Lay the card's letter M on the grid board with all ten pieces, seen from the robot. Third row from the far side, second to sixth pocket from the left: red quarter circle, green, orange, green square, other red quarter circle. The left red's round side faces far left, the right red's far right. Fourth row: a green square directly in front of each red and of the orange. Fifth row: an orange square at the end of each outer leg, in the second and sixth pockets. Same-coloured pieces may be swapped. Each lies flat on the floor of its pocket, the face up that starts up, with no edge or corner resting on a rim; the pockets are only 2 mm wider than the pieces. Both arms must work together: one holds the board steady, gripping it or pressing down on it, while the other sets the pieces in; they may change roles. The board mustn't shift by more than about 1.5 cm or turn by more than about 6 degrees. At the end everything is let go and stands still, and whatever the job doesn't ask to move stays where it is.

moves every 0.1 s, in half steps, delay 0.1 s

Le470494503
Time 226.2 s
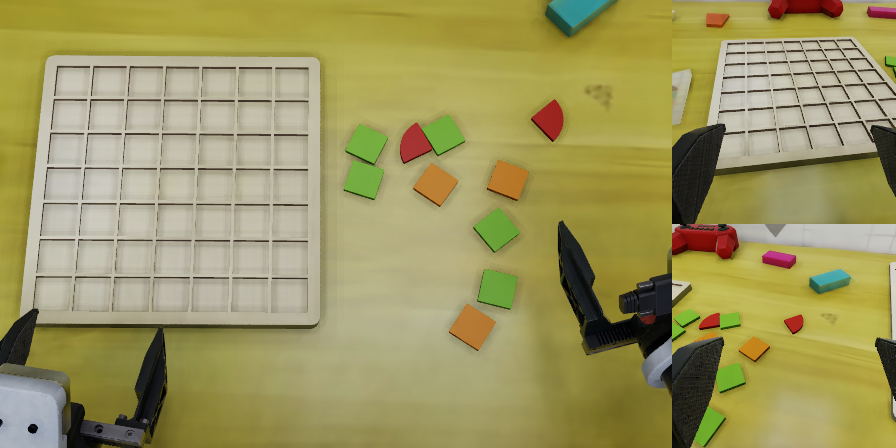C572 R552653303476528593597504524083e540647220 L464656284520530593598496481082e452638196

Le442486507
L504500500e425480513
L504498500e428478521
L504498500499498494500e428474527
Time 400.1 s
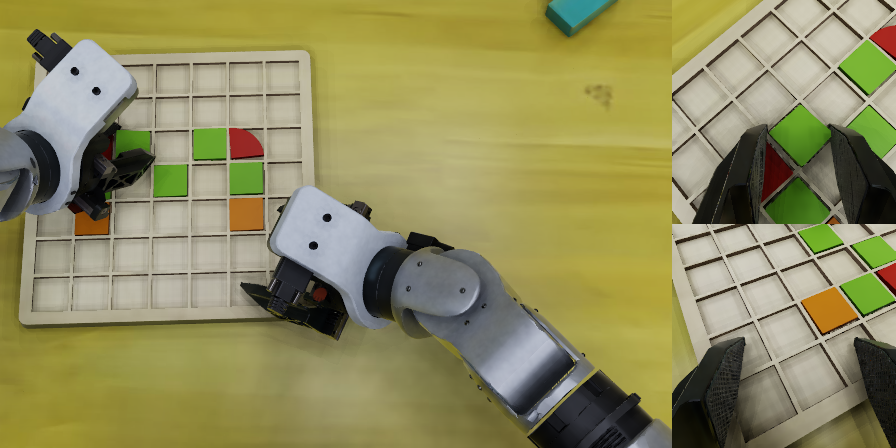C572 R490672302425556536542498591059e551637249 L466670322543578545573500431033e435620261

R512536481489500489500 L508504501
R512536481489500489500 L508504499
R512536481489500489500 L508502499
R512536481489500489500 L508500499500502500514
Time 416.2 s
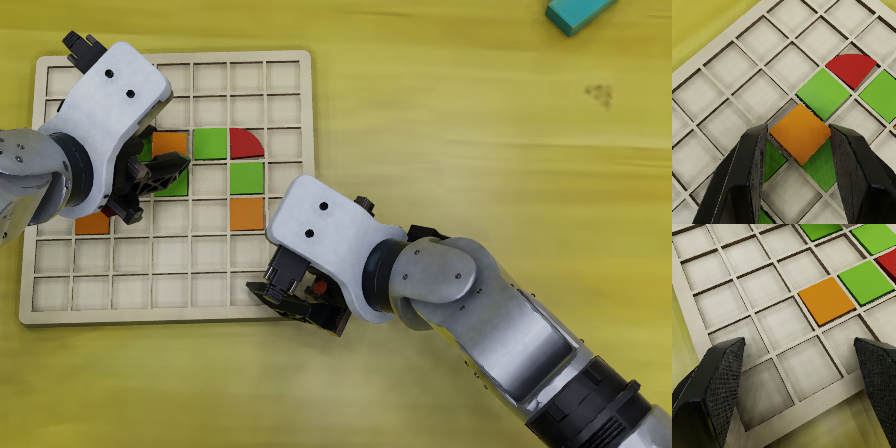C572 R491673302429561534544501590059e551636251 L472668321548576544571497429033e436621261

R503522490 L495494507
R505526488 L495494507
R507532485495498494500 L495494507
R507534483495498492500 L495494507
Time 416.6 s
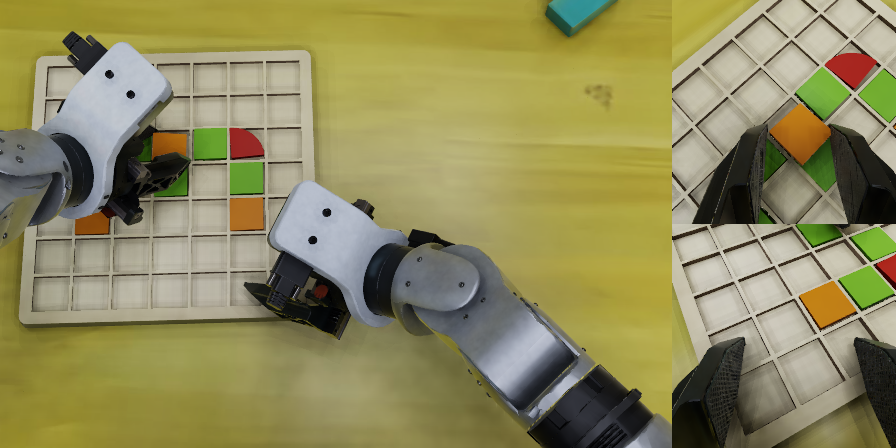C572 R490673302426558535543500590059e551637250 L472668321548576544571497429033e436622261

R511538483493500491500 L495494507
R511536483493500491500 L495494507
R511536483491500489500 L495494507
R511536483491500489500 L494494505
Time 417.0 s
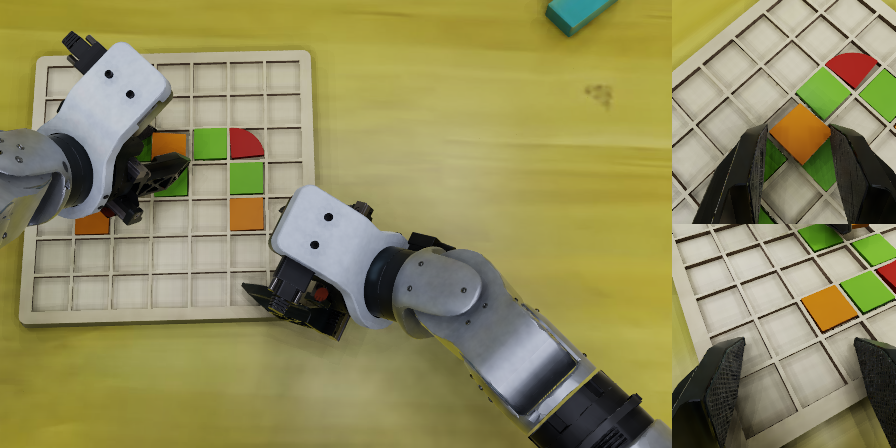C572 R490672302425556536543499590059e551637249 L472668321547576544571497429033e436621261

R511536483491500489500 L496494504
R511536483491500489500 L498496504
R511536483489500489500 L500496502
R511536483489500487500 L500496502
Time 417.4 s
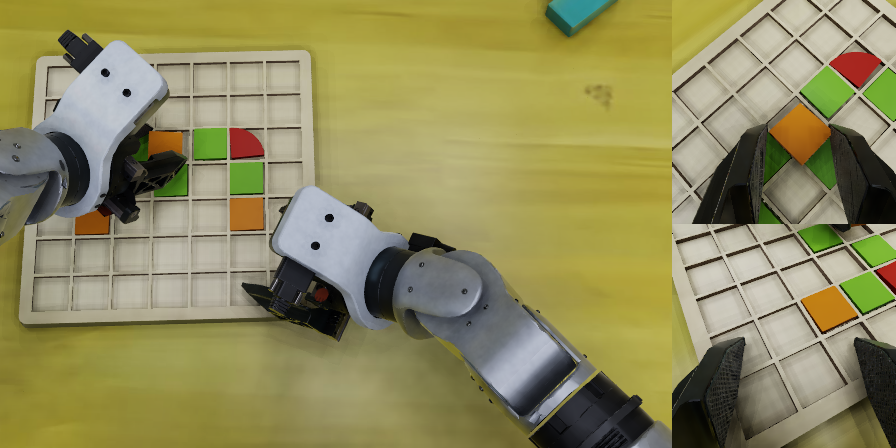C572 R490672302425555536543499590059e551637249 L472668321547576545571497430033e435621261

R511536483489500487500 L500496502
R511536483491500487500 L500496502
R511536483491500489500 L502496502
R511536483491500489500 L500496502
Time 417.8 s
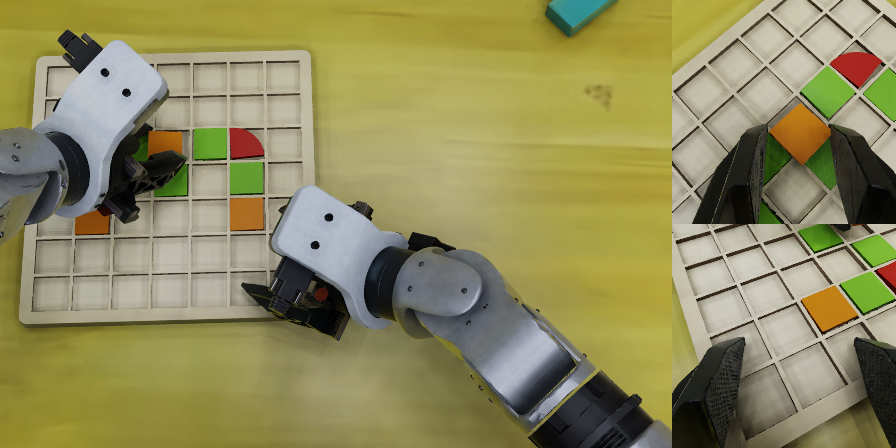C572 R490672302425556536543499590059e551637249 L472668321547576545571497430033e435621261

R511536483489500489500 L502496502
R510536481489500487500
R510536481489500487500
R511536483489500487500 L502496502
R513538483489500487500 L502496502
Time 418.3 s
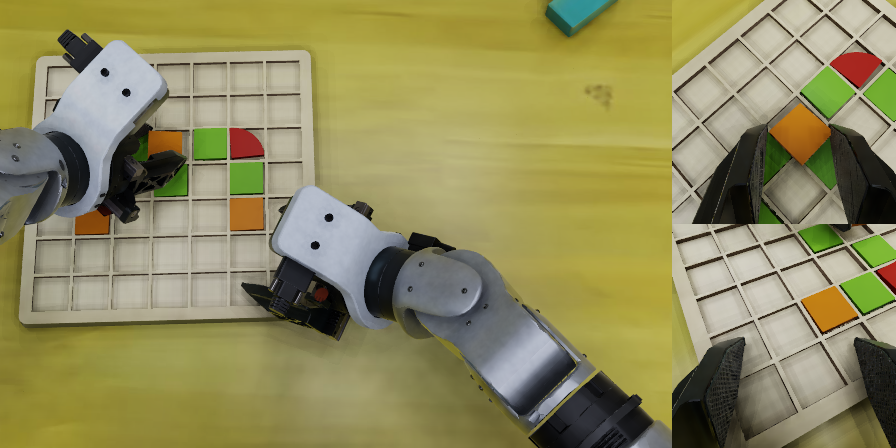C572 R490672302425555536543499590059e551637249 L472668321547576545571497430033e435621261

R513538483489500487500
R511536483491500489500
R511536483491500489500 L502506504500500502500
R511536483491500489500 L502514504500500504500
R510536481489500487500 L500520504
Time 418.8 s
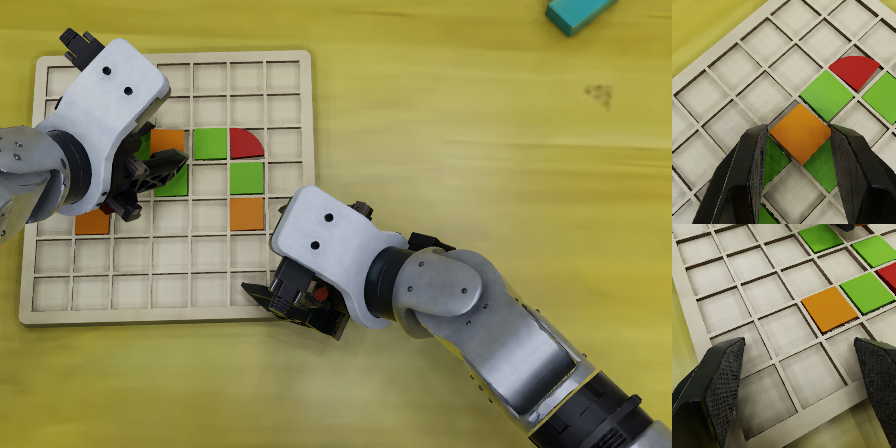C572 R490672302425555536543499590059e551637249 L472668321547576545571498430033e436622261

R511536483489500487500 L498520500
R510536481489500487500 L498514500
R513538483489500487500 L498512498
R511536483489500489500 L504510500
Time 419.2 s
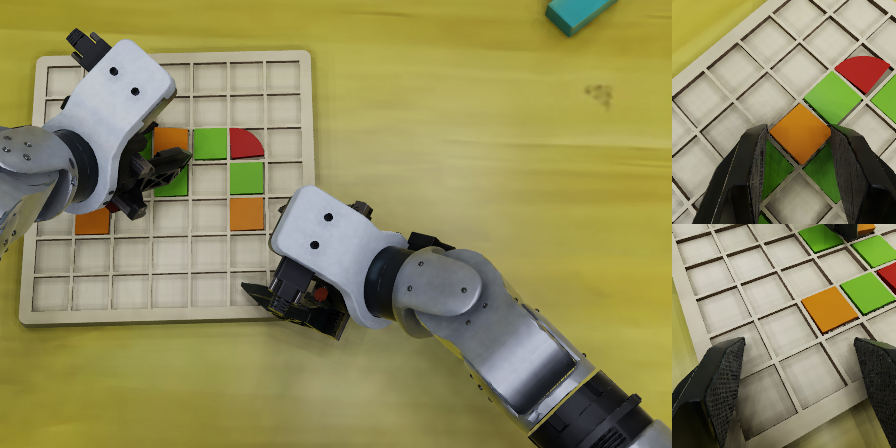C572 R490672302425555536543499590059e551637249 L472670322546576546571499430033e437622261

R513538483489500487500 L508508501
R513536483491500487500 L508506501
R513536483491500487500 L510504501
R511536483489500487500 L510504499
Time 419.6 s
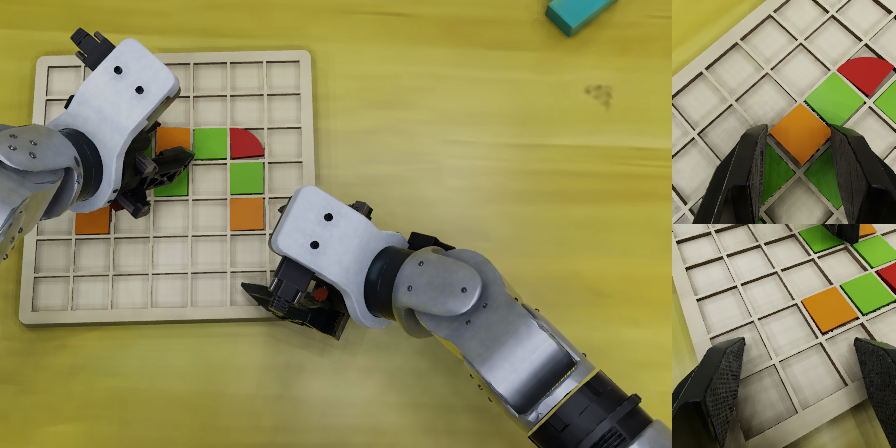C572 R490672302425555536543499590059e551637249 L473670323546577545572499430033e438622262

R512538481489500487500 L508504499
R512538481489500487500 L506502497498502500514
R513536483489500489500 L504500498498502500512
R513538483489502489500 L500498498498500500508
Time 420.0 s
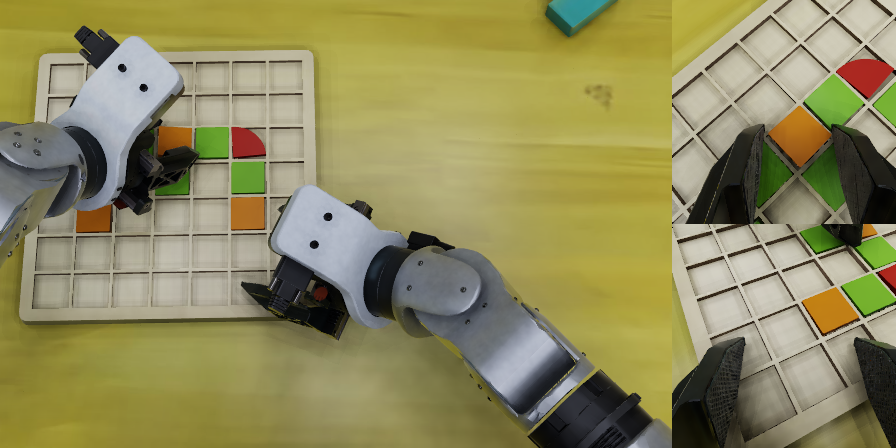C572 R490672302425556536543498590059e551637249 L474670323546576546571499430040e438622262

R512536481489500489500 L496498498
R510536481489500489500 L496498498
R512536481489500487500
R512536481489500487500
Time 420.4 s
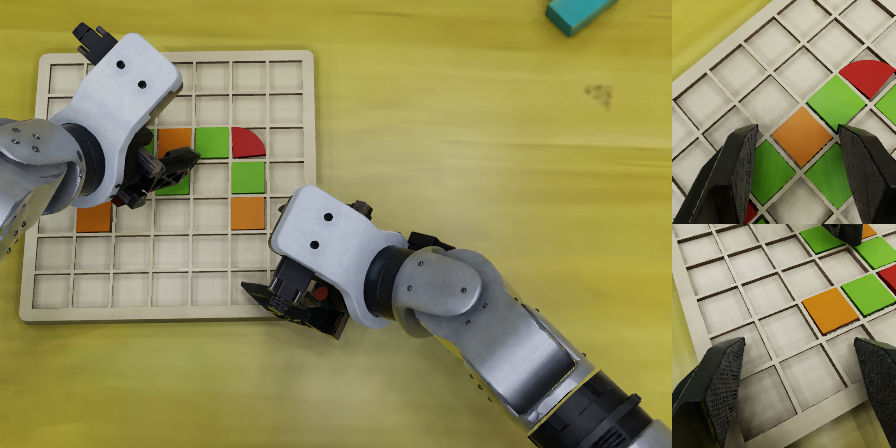C572 R490672302425555536543498590059e551637249 L473669323545577545572499430044e438622263

R512536481489500487500
R513538483489502487500
R513538483489500487500
R513538483489500487500
R512538481489500489500
R512536481489500489500
R505514493489500489500 L500492500
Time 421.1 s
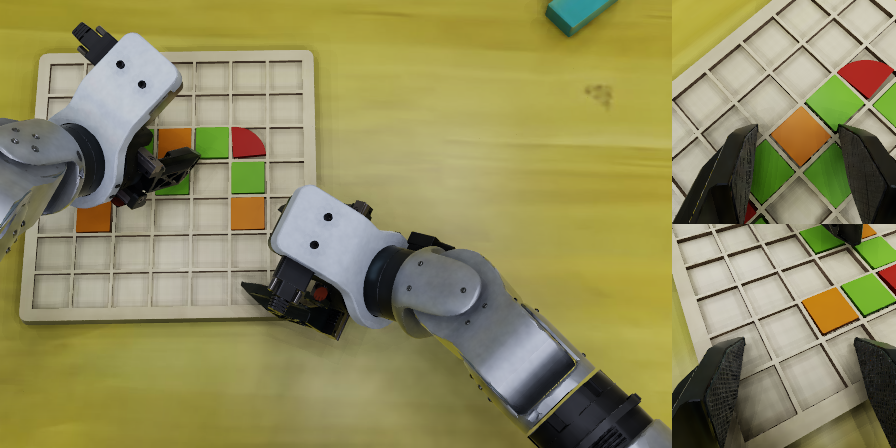C572 R490672302425555536543498590059e551636250 L473669323545577545572499430044e438622263

R500490504489500487500 L500484500
R500478502489500489500 L500476500
R500466500495500494500 L500470500
R508448497 L493466495506500495500
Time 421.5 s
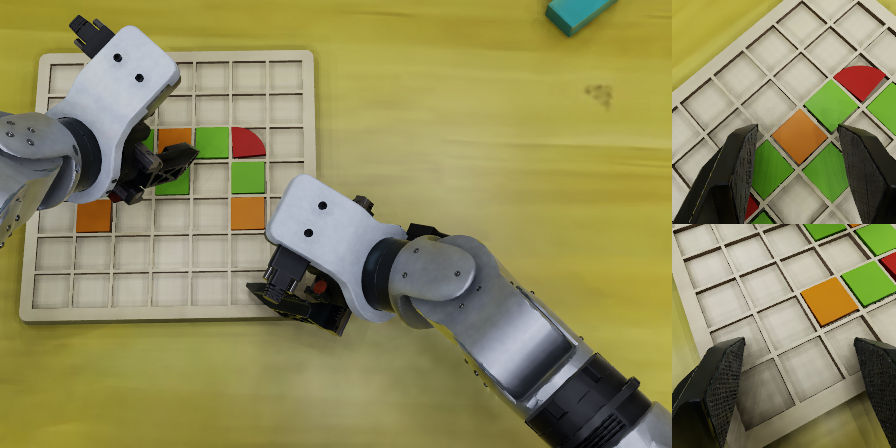C572 R491672302429563532543502590059e552635251 L473666323545577545571499430044e436620262

R516434497504498504500 L487464491509500491500
R533434491505498506500 L477466486515502485500
R537442489505498508500 L474468484514502481500
R529456489505498508500 L483474485515502483500
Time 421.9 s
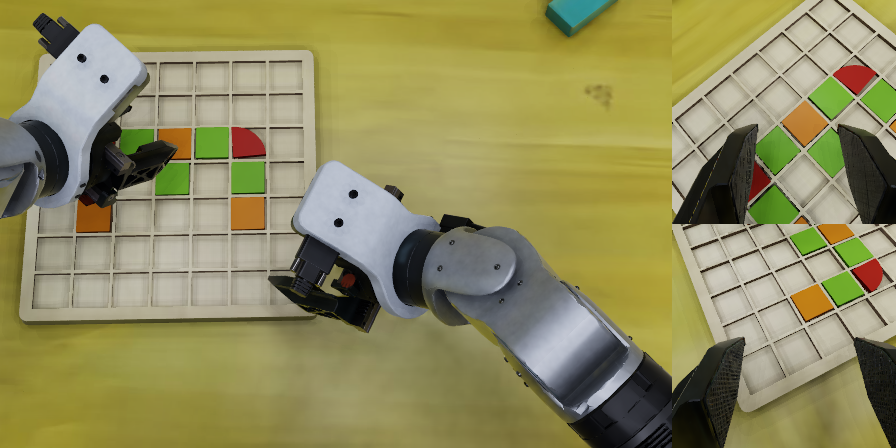C572 R498663300429562534544502590059e557632250 L468661320549572549572499430044e431619258

R523462492505498506500 L485474489515502483500
R522468494505498506500 L483480489513502485500
R522472496504498504500 L479482492511500487500
R512480499 L490486497509500491500
